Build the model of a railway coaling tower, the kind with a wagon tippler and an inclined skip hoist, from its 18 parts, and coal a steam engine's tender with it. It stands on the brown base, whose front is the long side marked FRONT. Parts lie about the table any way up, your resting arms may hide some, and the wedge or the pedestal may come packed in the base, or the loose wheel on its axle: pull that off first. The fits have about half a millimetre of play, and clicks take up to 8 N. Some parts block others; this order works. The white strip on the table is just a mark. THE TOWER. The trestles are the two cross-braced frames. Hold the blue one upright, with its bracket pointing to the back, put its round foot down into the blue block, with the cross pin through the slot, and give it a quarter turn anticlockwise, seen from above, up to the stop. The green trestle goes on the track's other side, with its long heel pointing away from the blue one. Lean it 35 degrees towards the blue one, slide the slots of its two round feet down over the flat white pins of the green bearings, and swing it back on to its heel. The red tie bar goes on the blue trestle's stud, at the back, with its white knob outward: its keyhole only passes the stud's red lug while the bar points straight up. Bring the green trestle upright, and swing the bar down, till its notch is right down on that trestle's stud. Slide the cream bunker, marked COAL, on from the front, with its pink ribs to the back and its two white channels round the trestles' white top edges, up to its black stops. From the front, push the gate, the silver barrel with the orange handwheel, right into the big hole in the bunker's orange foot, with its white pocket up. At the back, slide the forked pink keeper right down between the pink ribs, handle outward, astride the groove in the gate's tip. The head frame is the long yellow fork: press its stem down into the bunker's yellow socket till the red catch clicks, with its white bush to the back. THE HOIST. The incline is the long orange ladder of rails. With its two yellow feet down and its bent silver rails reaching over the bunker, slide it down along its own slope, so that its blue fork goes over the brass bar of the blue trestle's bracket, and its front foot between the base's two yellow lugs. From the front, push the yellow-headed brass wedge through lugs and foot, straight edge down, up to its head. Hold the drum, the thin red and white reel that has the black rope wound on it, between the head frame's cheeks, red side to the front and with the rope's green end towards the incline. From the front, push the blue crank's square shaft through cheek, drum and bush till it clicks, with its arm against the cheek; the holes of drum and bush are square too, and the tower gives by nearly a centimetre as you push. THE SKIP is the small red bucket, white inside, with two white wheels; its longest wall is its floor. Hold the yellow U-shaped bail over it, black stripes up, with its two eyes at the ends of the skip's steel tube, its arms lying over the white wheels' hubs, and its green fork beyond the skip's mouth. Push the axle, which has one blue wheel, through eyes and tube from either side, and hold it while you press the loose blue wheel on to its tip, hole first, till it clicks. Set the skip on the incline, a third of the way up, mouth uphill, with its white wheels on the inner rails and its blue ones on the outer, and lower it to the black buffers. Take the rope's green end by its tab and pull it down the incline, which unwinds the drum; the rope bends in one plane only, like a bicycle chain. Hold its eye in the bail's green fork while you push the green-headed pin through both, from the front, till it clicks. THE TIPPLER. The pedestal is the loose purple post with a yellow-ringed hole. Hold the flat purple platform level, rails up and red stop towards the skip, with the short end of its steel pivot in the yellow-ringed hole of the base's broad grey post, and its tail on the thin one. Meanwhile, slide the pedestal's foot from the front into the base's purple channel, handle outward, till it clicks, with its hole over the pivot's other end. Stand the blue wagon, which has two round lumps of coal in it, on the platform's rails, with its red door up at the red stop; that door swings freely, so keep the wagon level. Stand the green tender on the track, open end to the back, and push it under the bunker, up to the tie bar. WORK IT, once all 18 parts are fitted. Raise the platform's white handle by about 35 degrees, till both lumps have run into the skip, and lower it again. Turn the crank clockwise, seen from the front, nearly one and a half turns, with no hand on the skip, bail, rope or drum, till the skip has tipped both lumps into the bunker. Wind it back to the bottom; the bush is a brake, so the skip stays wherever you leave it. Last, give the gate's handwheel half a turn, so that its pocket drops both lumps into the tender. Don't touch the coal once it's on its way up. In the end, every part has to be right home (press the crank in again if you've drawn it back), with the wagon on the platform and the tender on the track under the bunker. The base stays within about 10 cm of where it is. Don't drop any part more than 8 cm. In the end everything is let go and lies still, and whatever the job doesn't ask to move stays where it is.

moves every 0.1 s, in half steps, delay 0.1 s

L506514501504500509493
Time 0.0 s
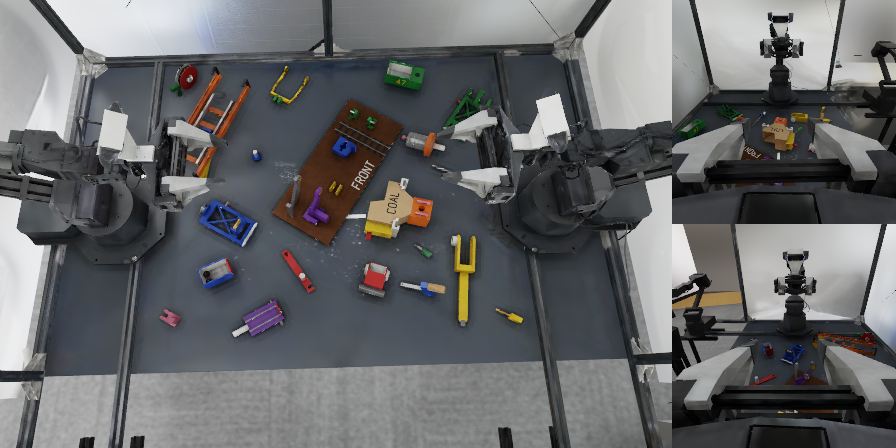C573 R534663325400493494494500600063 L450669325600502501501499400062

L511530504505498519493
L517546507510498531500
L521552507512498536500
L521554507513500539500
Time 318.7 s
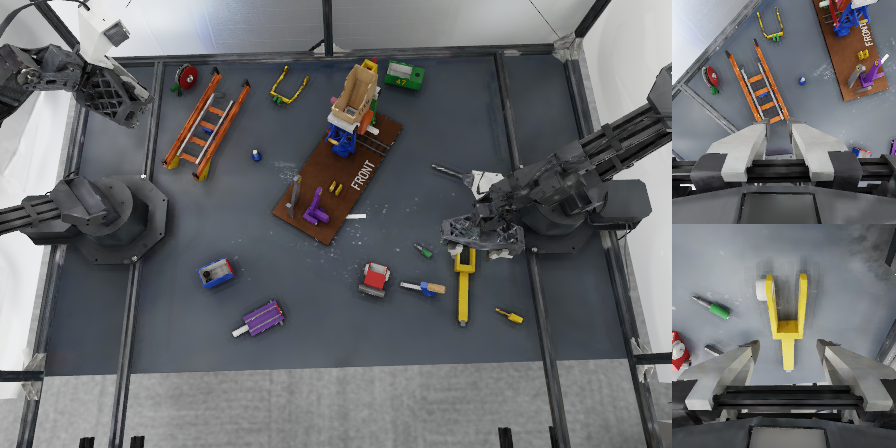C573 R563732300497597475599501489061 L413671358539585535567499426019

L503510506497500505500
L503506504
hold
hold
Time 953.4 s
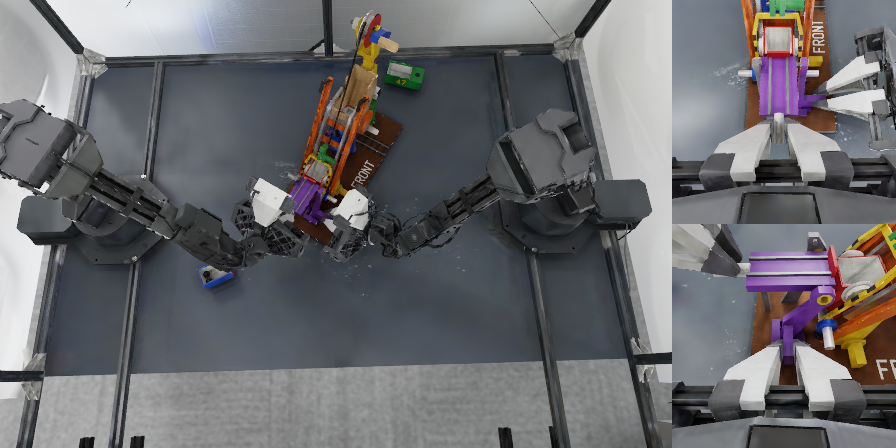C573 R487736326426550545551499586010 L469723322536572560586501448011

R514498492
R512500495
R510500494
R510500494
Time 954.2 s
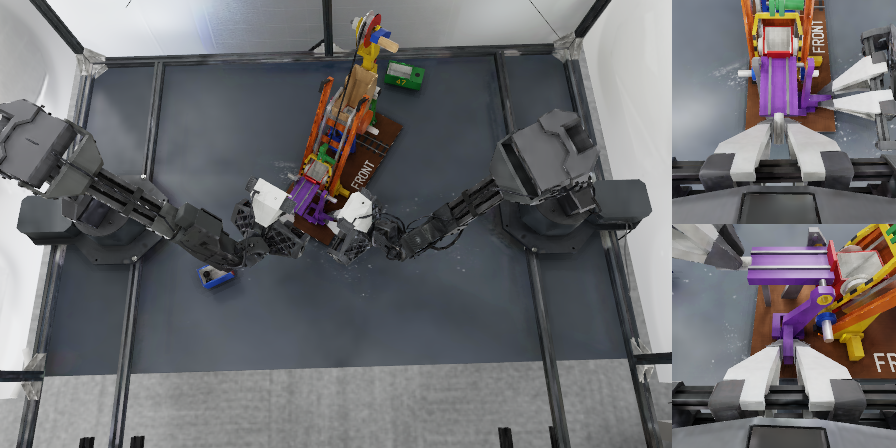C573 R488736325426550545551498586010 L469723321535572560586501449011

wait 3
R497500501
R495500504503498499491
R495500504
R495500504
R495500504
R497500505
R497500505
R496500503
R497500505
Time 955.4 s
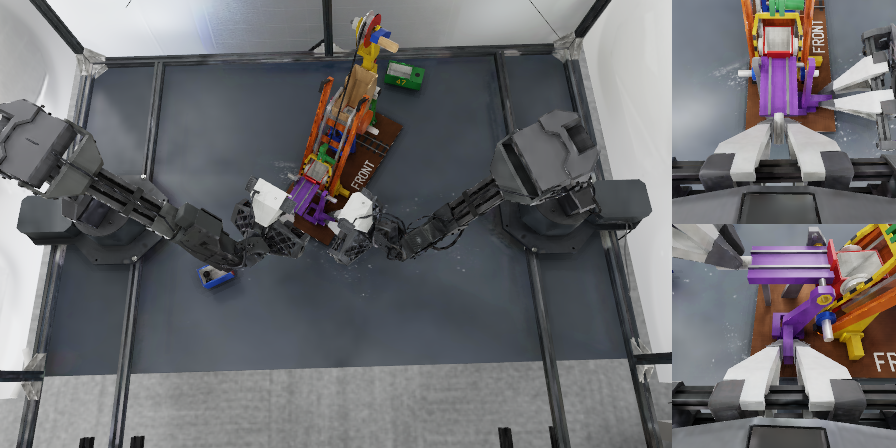C573 R489736325426550545551498586010 L469723321535572560586501449011

R497500505
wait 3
R495500504
R494500503497502501491
R495500504
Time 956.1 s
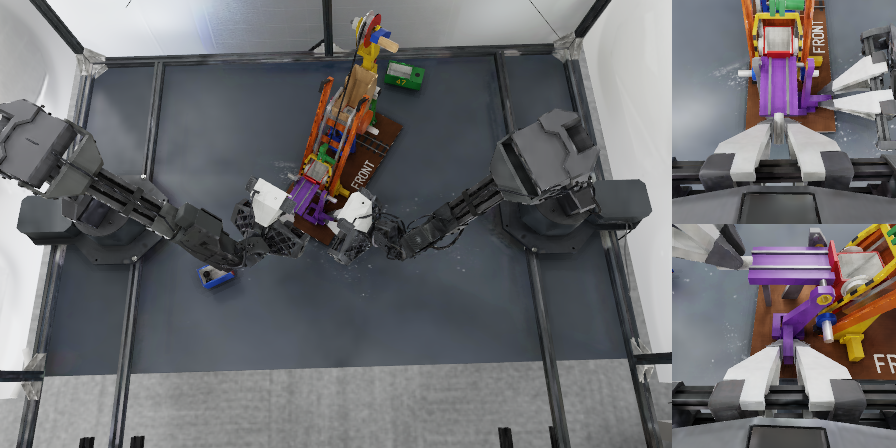C573 R488736325426550544550498586010 L469723322535572560586501449011

hold
hold
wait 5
R499502502
hold
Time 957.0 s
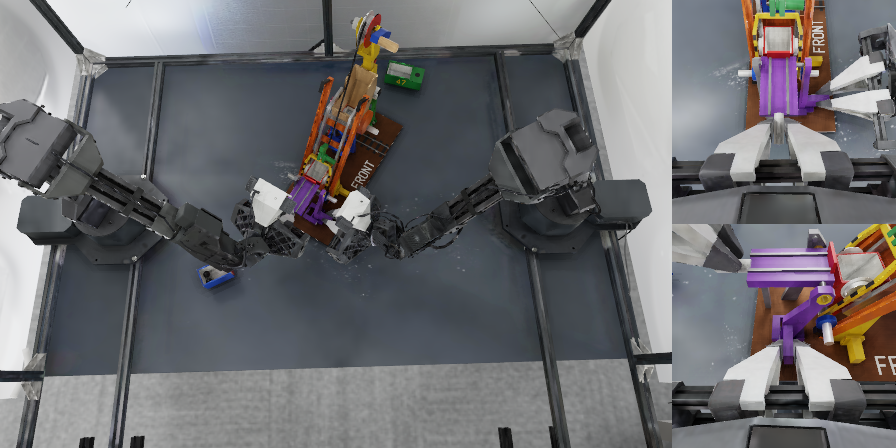C573 R487736325426550545551499586010 L469723322535572560586501449011

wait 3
R499500502
R498500503
R498502503
R496502503
R495500504
R496500503
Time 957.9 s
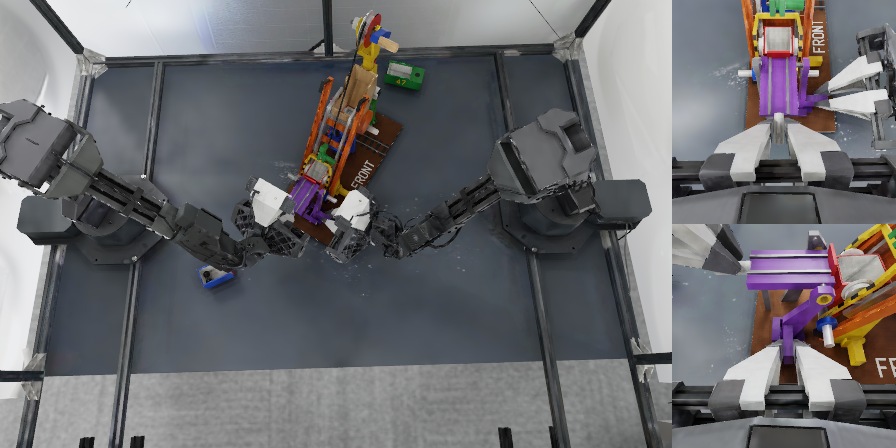C573 R487736325426550545551499586010 L469723322535572560586501449011

R495500504
R494502506
R500500500
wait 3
R498500503
R496500507500500500491
R493498508
R492496509
R493498512500502500491
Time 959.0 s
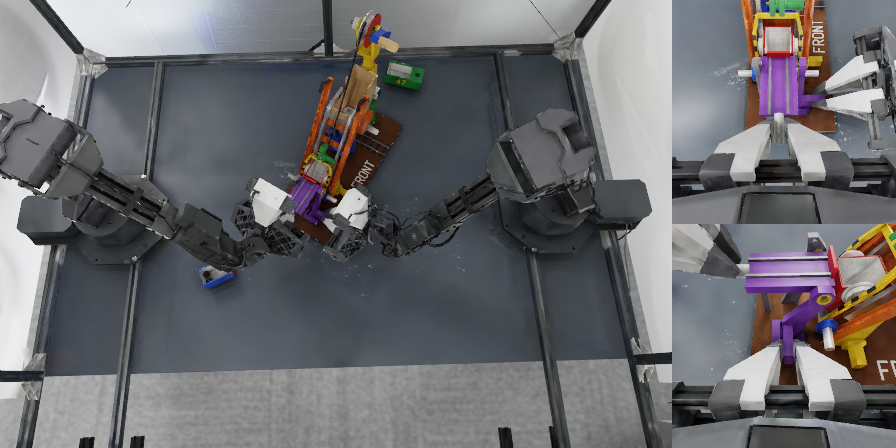C573 R486736326426551544551500586010 L469723321535572560586501449011

R493498512
R494498515502504501491
R494496515
R492496518
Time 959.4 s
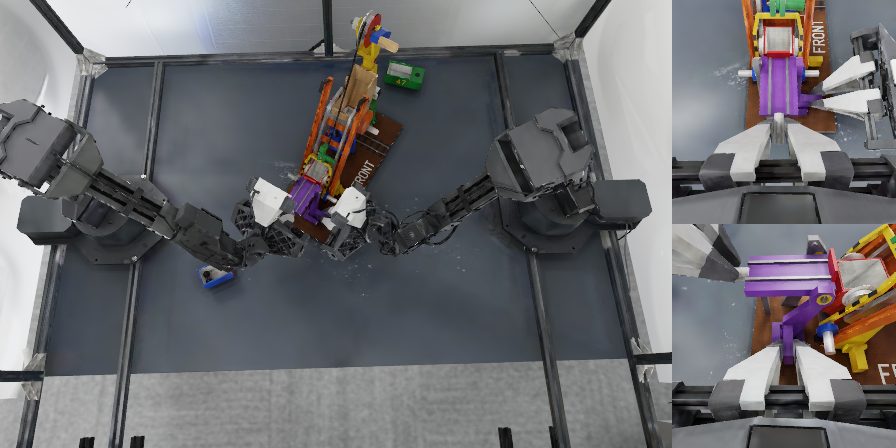C573 R485736326426551544551500586010 L469723322535572560586501449011

R491494520
R500500500500500500491
R500500500
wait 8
R499498502500500500515
R501500503500500500515
R499500502500500500512
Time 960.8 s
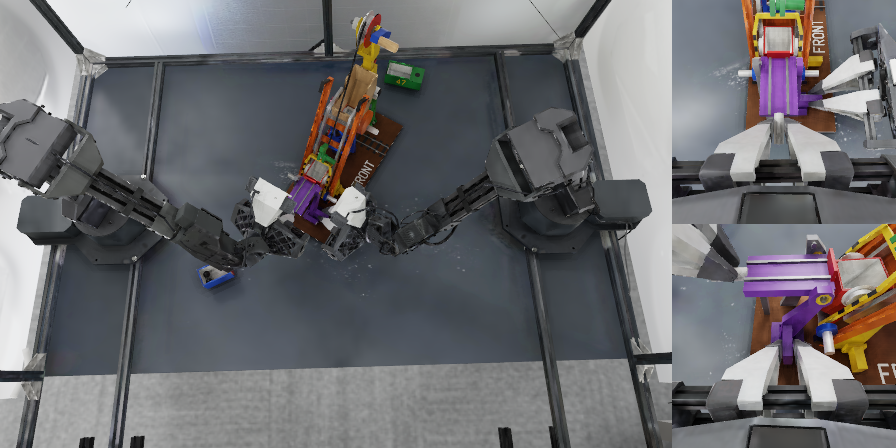C573 R485737328427551545553500585022 L469723322535572560586501449011

R499498490
R499498490
R499498490
R499498490
R500498491
R499498493
R499498493
R500498496
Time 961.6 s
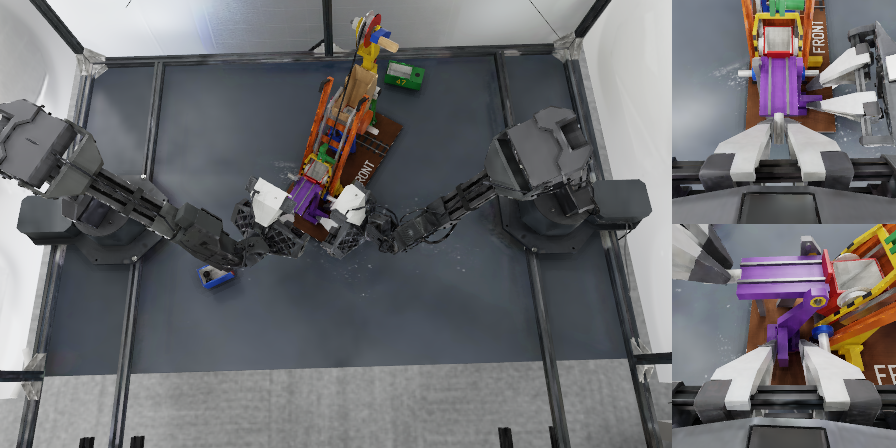C573 R485737328427551545552500585024 L469723322535572560586501449011

hold
hold
L500500500500500500527
L500498500500500500527
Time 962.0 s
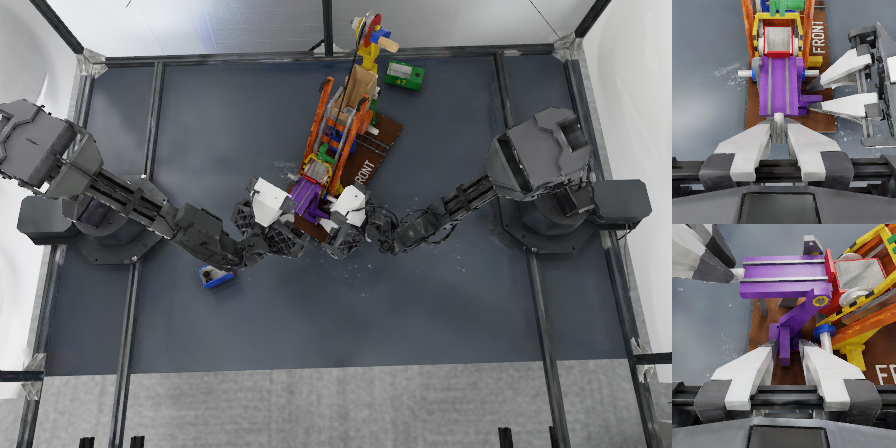C573 R485737327426551545552500586024 L469723322535572560586501449016

L500500500500500500521
hold
hold
hold
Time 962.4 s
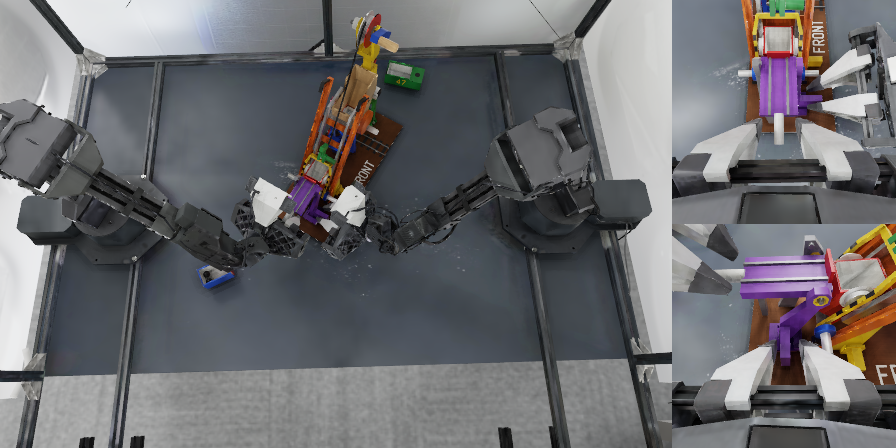C573 R485737327426551545552500586024 L469723322535572560586501449037

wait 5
R514490492 L492482486
R529482482 L482466471
R530452480 L467464456495508504523
R524428481 L459472447490514510523
R518422487501502503500 L455482454489514512513
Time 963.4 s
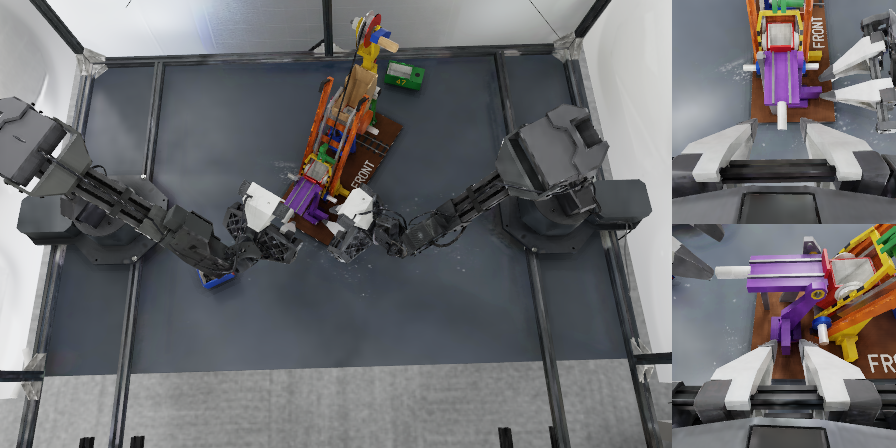C573 R490730324426551545551499586024 L464718316535574558584503445058

R510422487496500503500 L453494462489514515500
R502420488494496503500 L452500466488516514500
R495416484492494507500 L452504466487518516500
R493438487493496505500 L465502476490512510500
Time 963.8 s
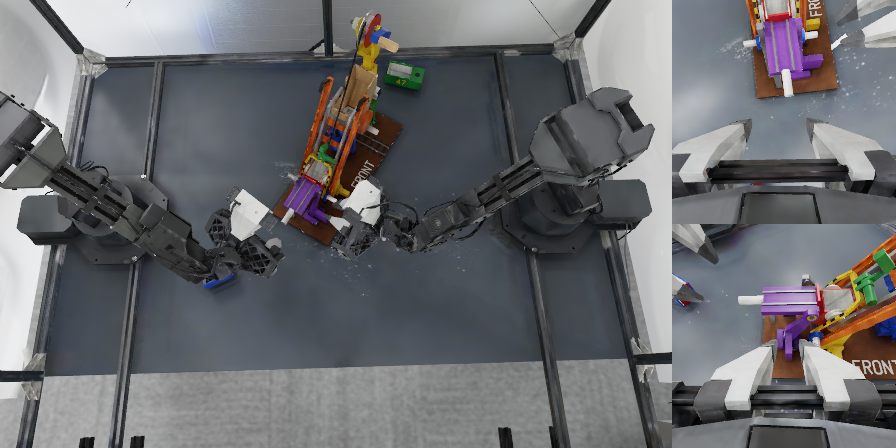C573 R491717323425550543550500587024 L456718310533580549577507437060

R488440477491488509500 L464504475490514510500
R482432462486480513500 L457506471489518512500
R479422456484476516500 L452506464486520513500
R479422452484474516500 L446506461483522514500
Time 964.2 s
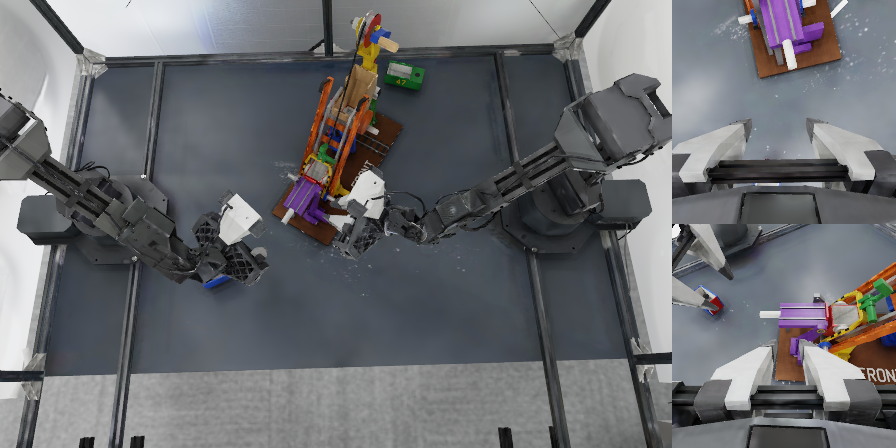C573 R489707318419549533542509590024 L449719305531585541570508429060

R481422448484472516500 L442508461482524515500
R484432454487476516500 L450506467486520513500
R488432452485474515500 L447508468486520513500
R493428448485470515500 L441510467483524514500
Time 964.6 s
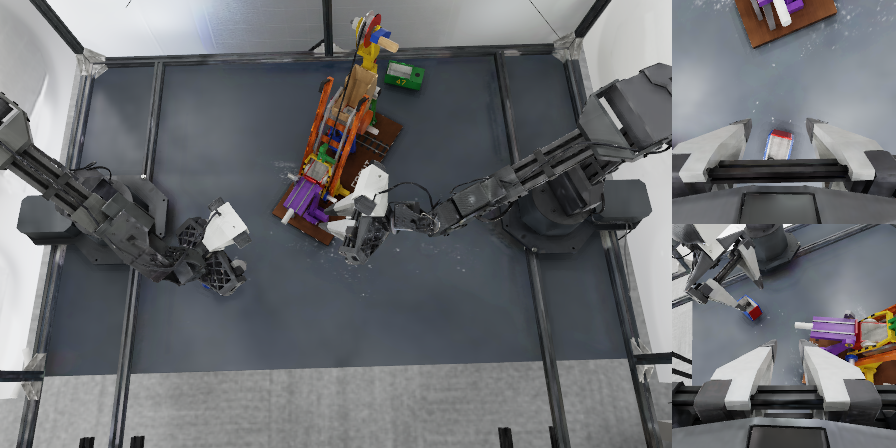C573 R488697309412544516526519595024 L440720300529591530559508420060

R495436456487474511500 L452506471485520510500
R500436454487472511500 L450508470484520512500
R505434450487470511500 L444510469483524514500
R506440460488474509500 L452510471485520510500
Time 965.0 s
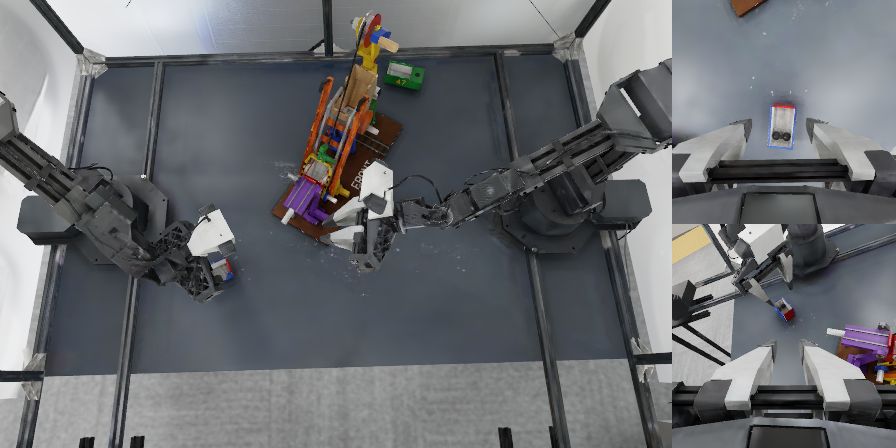C573 R489687300408540496507527596024 L431721295525595517546504412060

R514444462492474507500 L473526483490512506500
R522440460491470504500 L491542492494506503500
R520444465493472505500 L497542496496504503500
R528448466492472502500 L498530499
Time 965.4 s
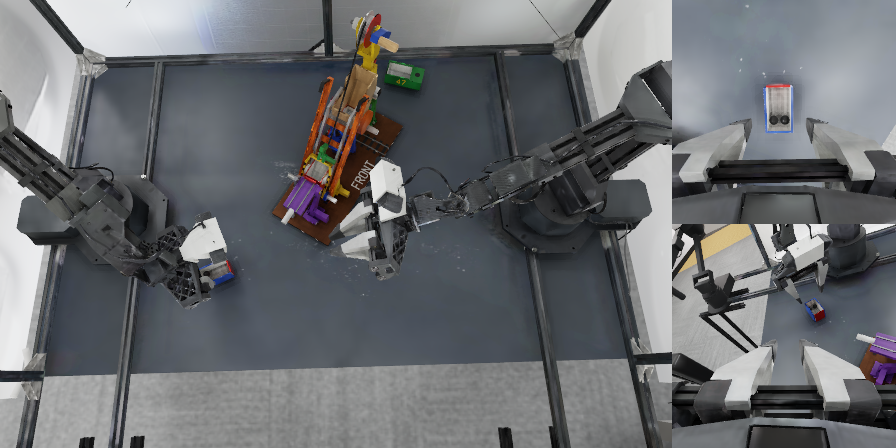C573 R494678292410537477489531594024 L428726292525596511540500409060

R538450464493468505500 L499516502
R527464476494478503500 L499508502
R511484492500492496500 L499506502
R509492496501494494500 L499506502
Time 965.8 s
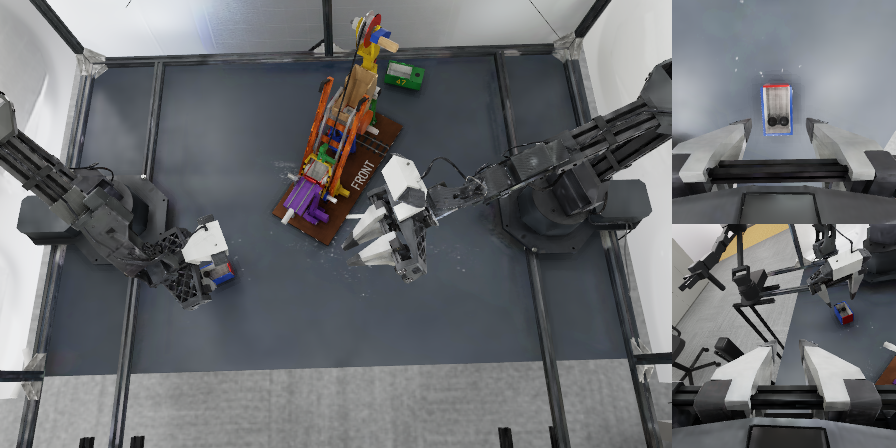C573 R499672287413533464475534591024 L428727292525596511540500408060

R533484486508482491500 L502504501
R555474480512472491500
R557472484516472493500
R561474493516474493500
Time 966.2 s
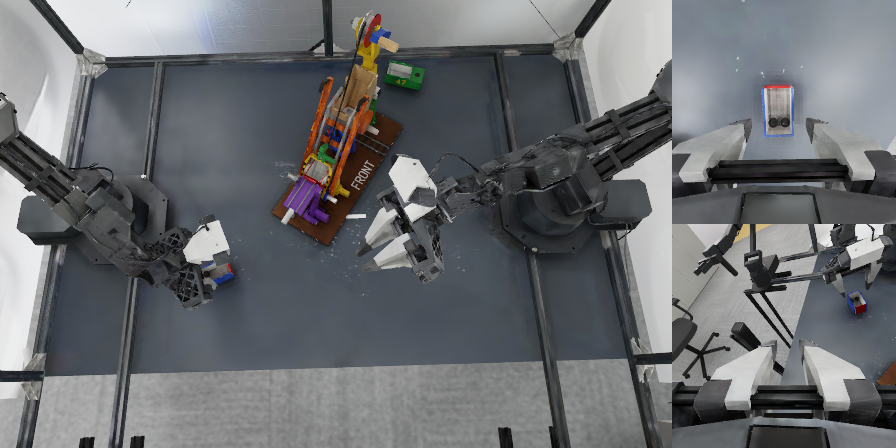C573 R507669284421540454466533588024 L428727293524596511540500409060

R565478498515476490500
R564482501511480488500
R564492513515484485500
R567500524517488482500
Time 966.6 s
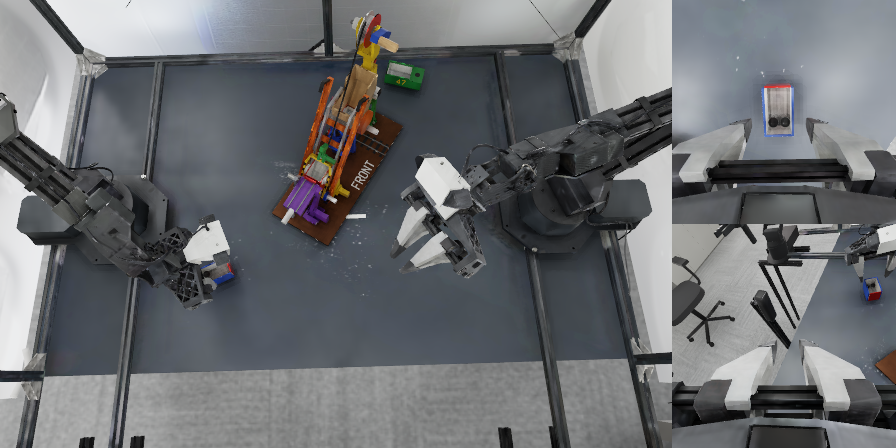C573 R520666284431549447455527585024 L428727293524597511541500409060

R567504528520490481500
R565512536521494479500
R562516544523498479500
R559516549523502479500
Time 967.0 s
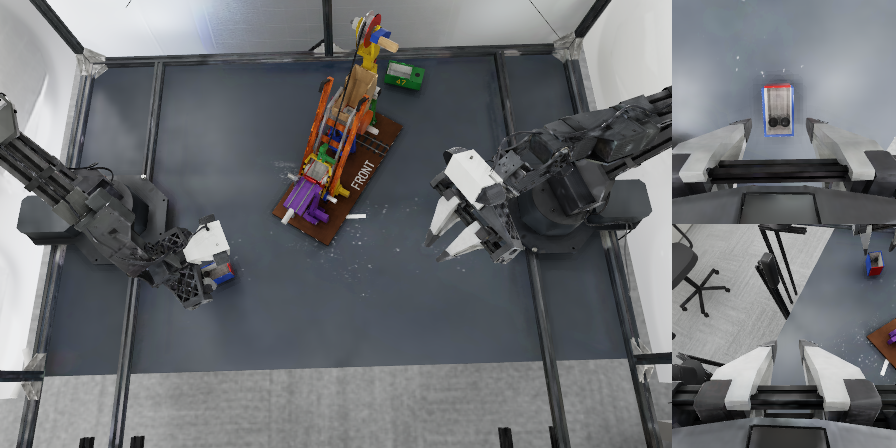C573 R534666289439562451452521586024 L428727293524597511541500409060

R537516532516502484500
R532514536515506485500
R541518546517510482500
R551522556521512479500
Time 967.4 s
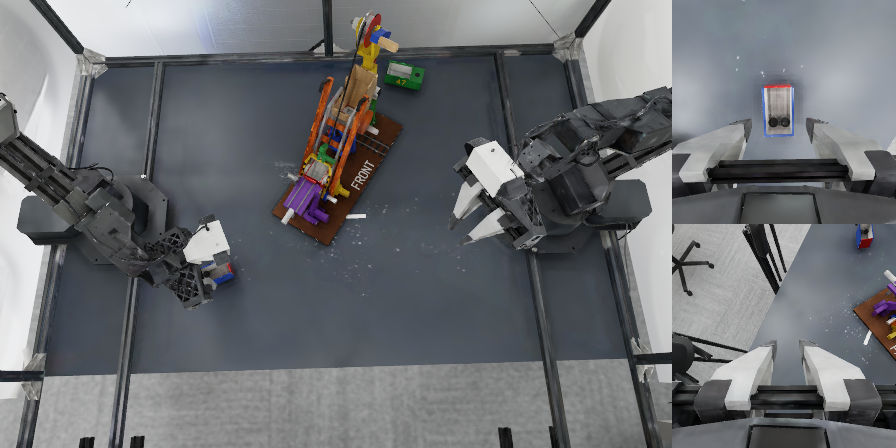C573 R543667297443571460456514588024 L428727293524597511541500409060

R533518539514508483500
R528516541513510484500
R530518544516514484500
R532516545516514484500
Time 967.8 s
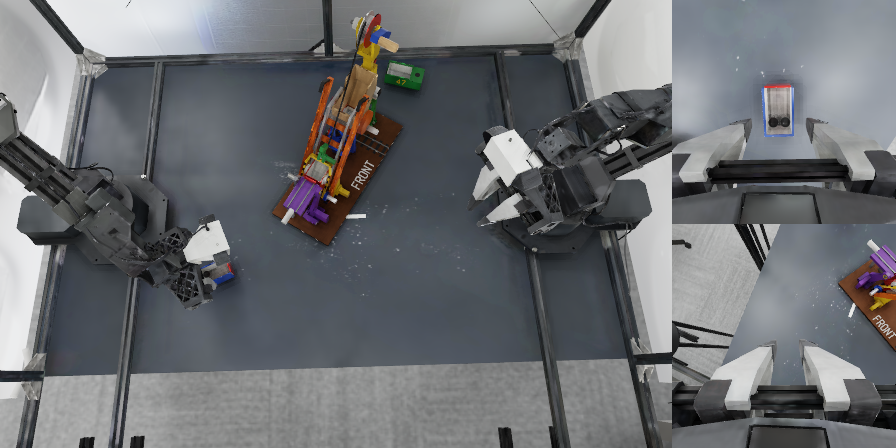C573 R550669305446579471462508592024 L428727293524597511541500409060

R527516538512512486500
R516516525510508487500
R511512522507510488500
R510512519506510490500
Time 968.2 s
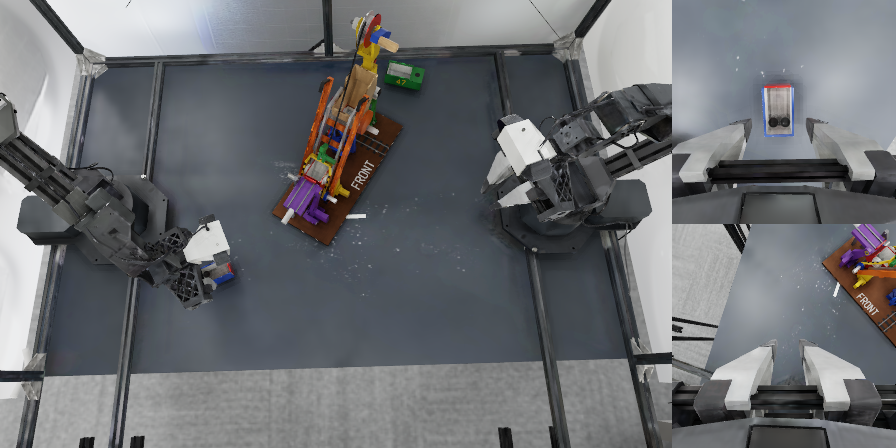C573 R555670311448583479466503594024 L428727293524597511541500409060

R509510517505508491500
R506510515505506491500
R505512512504506489500
R504512514504508489500
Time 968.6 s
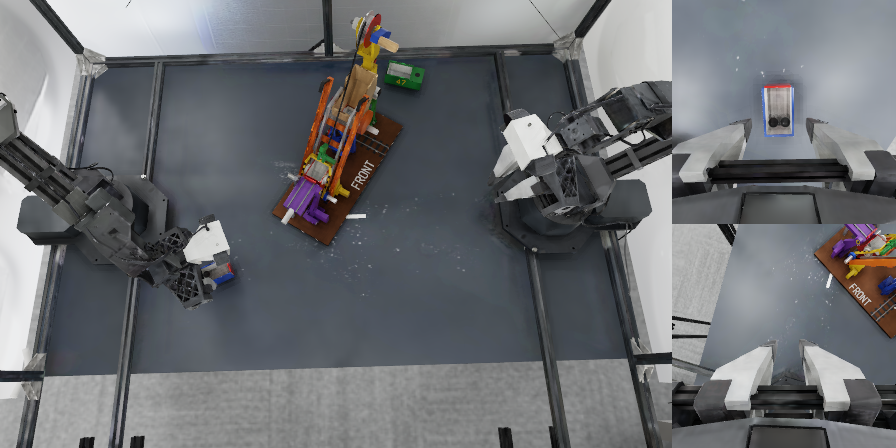C573 R558670313449584483469501595024 L428727293524597511541500409060

R504512514503508490500
R501510510502506492500
R497510505502506492500
R495512502500504491500
